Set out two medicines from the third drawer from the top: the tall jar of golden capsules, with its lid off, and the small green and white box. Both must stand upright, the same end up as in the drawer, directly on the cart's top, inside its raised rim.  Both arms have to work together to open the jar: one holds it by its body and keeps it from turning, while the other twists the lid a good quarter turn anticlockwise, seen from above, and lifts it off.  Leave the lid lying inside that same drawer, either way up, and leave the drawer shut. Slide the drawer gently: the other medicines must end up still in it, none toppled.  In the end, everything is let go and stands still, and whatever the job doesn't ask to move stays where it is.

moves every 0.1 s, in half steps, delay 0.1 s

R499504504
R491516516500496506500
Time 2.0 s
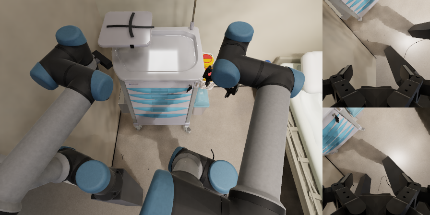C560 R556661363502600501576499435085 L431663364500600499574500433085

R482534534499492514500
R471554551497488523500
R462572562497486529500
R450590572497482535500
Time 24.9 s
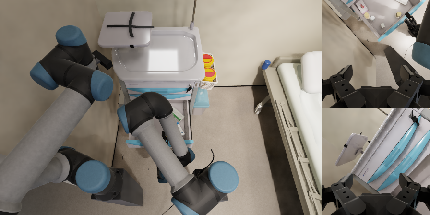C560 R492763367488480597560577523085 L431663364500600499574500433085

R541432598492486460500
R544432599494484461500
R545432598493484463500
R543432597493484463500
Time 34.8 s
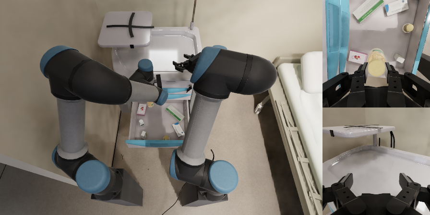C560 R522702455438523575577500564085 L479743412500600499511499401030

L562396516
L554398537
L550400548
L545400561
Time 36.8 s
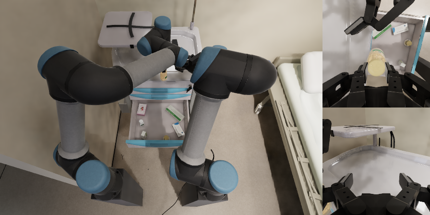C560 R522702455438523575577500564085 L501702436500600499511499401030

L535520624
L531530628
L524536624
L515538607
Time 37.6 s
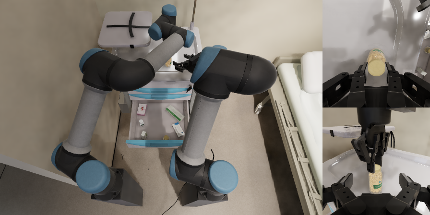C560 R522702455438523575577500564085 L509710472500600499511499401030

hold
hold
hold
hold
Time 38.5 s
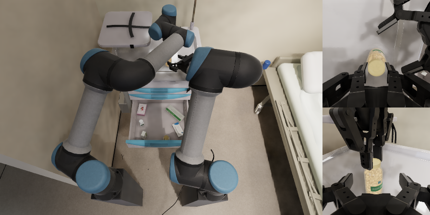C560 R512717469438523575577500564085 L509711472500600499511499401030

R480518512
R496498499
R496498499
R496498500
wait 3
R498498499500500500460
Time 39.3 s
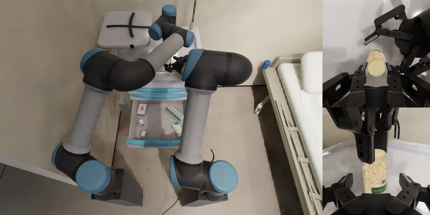C560 R507723473438523575577500564085 L509711472500600499511499401030

R498498499500500500460
R500498500500500500460
R498498499500500500460
R498498499500500500460
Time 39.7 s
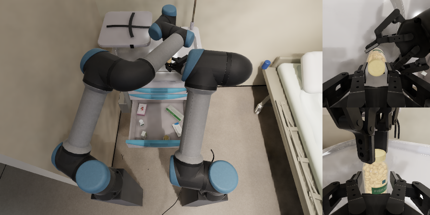C560 R507723473438523575577500564048 L509711472500600499511499401030

R500498500500500500460
R500496500502500501460
R500496500502500501460
R500498500500500500460
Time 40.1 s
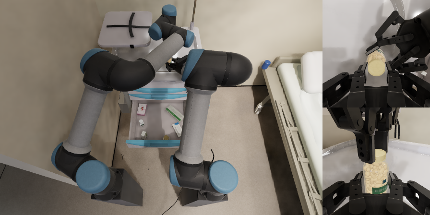C560 R507723473438523575577500564041 L509711472500600499511499401030

hold
hold
hold
hold
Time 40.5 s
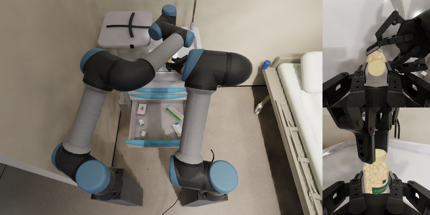C560 R507723473438523575577500564041 L509711472500600499511499401030

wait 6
L500498500500496500490
L500496500500492500490
L500496500500482500490
L500496500500476500490
L500496500500454500490
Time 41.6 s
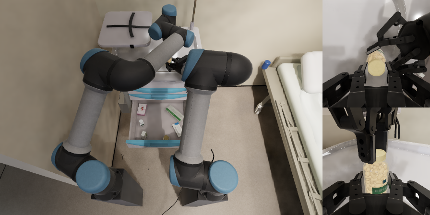C560 R507723473438523575577500564041 L509711472500600499518499402030

L500496500500436500490
L500496500500420500490
L500498500500416500490
L500496500500414500490
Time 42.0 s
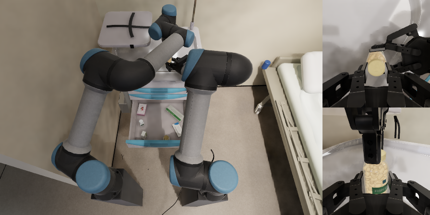C560 R507723473438523575577500564041 L509711472500600499556499417030

L500496500500414500490
L500496500500414500490
L500498500500414500490
L500498500500414500490
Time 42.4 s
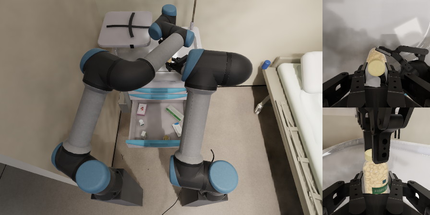C560 R507723473438523575577500564041 L509710472501600499592499460030

L500496500500414500490
L500496500500416500490
L500498500500420500490
L500498500500442500490
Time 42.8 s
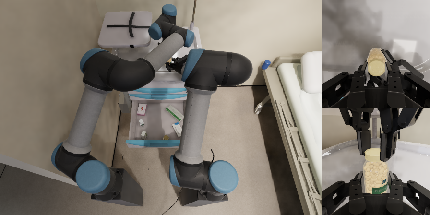C560 R507723473438523575577500564041 L508710472501600500599499513030

L500498500500460500490
L500496500500482500490
L500492500500492500490
L500480500
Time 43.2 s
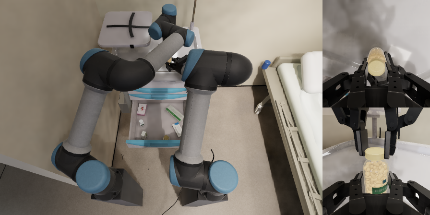C560 R507723473438523575577500564041 L509710472501600500593499537030

L500470500
L500464500
L499464502
L499470502
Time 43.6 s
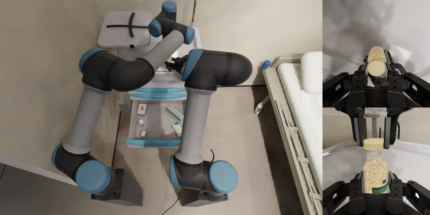C560 R507722473438523575577500564041 L508705472501600500593499536030

L499478502
L499488502
L501492503
L499494502
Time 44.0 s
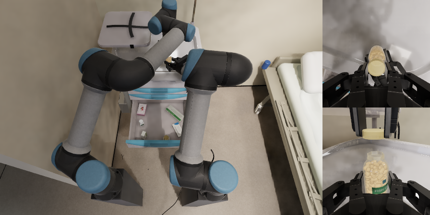C560 R507722473438523575577500564041 L508702472501600500593499536030

L499496502
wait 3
R500502500
R500504500
R500506500
R500508500
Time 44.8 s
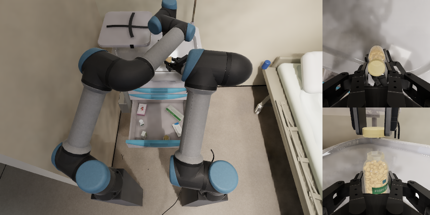C560 R507723473438523575577500564041 L508702472501600500593499536030

R500508500
R500508500
R500508500
R500508500
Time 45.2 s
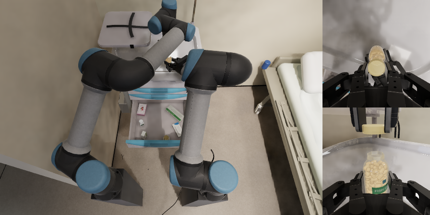C560 R507724473438523575577500564041 L508702472501600500593499536030

R500508500
R498508499
R498508499
R500508500
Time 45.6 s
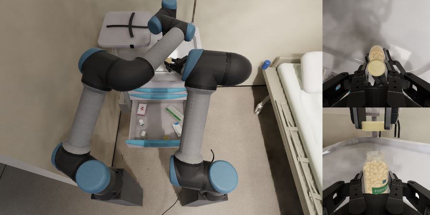C560 R507724473438523575577500564041 L508702472501600500593499536030

R499508497
R499506497
R500504500500500500540
R500502500500500500540
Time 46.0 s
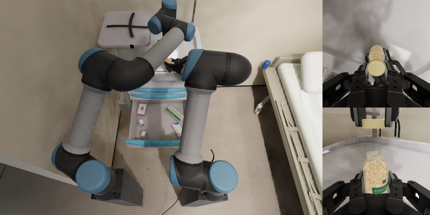C560 R507725473438523575577500564041 L508702472501600500593499536030

R500502500500500500540
R499502497500500500537
R499502497500500500523
R499502497500500500510
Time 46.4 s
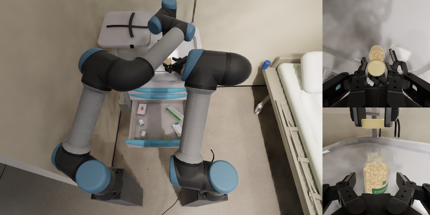C560 R507725473438523575577500564080 L508702472501600500593499536030

hold
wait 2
R514498493498504499500
R549488470491512494500
R598478433483522489500
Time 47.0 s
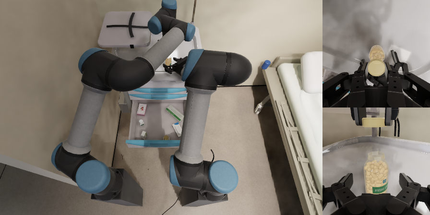C560 R509725472439524576578500563085 L508702472501600500593499536030

R637468389473530481500
R657468345466536478500
R654472303460536476500
R637480270456534476500
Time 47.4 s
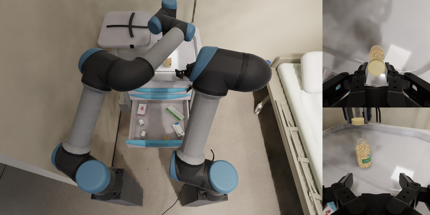C560 R532721450458544579588501547085 L508702472501600500593499536030

R605488253453530477500
R571496257454526481500
R540502281458520487500
R518506326467512491500
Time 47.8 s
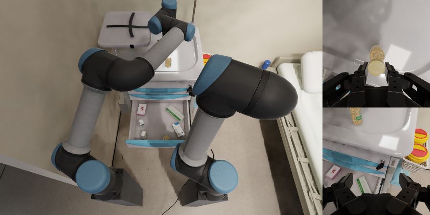C560 R550719405479570568596500529085 L508702472501600500593499536030

R505504390478506496500
R500502451493502497500
R500500489
hold
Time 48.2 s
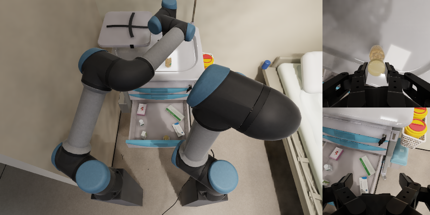C560 R551720387484579560597500526085 L508702472501600500593499536030

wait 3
L502500494
L503504482500504500490
L506510464500508500490
L505516444500512500490
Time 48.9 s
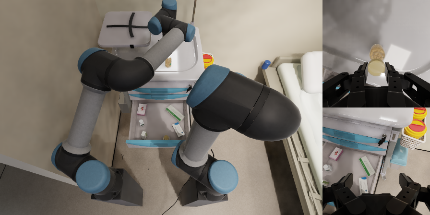C560 R551720387484579560597500525085 L509702470501600500594499535030

L506520425499516502490
L501524406499518502490
L496528391500520500490
L488532379500522500490
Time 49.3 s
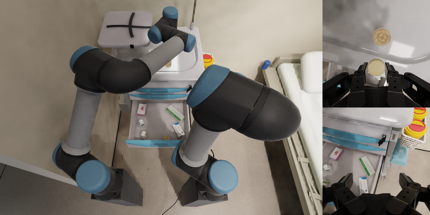C560 R551720387484579560597500525085 L509706456500600500597500526030

L480536372500524500490
L472538366500522500490
L463538365500522500490
L460536372500520500490
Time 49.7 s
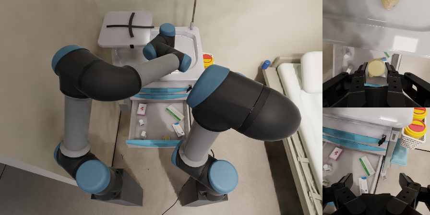C560 R551720387484579560597500525085 L505713433501600500599499512030

L460534385500518500490
L464530402500514500490
L470524424500512500490
L481516451500508500490
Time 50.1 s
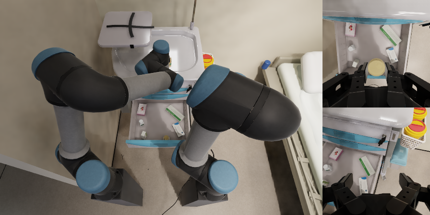C560 R551720387484579560597500525085 L497719413501600500600499501030

L490508477
L497504492
L500502496
L500502496
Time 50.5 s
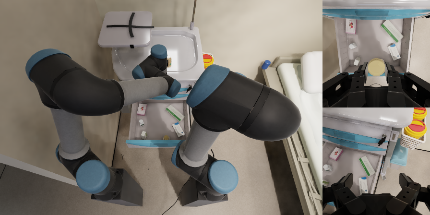C560 R551720387484579560597500525085 L496720409501600500600499499030

L500502496
L500504496
L500504496
L501502498
hold
L502512501
L507544505
L513592511
L516640515
L515680510
L506708500
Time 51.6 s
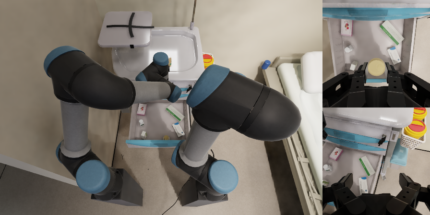C560 R551720387484579560597500525085 L498737412502600501600498499030

L494730487
L481738471
L468736455
L455722441
